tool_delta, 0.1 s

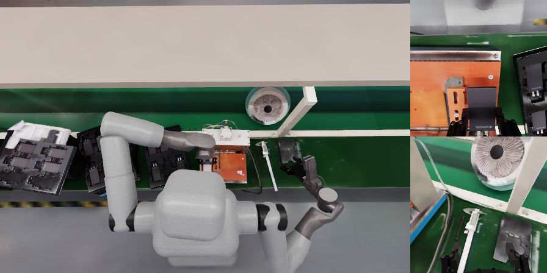R 403 1053 270, -32 57 76, 93 1 38, 70. L 2 1048 259, 0 100 0, -100 0 -1, 41. Camera 1206, -1 93 36, 100 1 0

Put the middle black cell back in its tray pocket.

L500537500500500488489
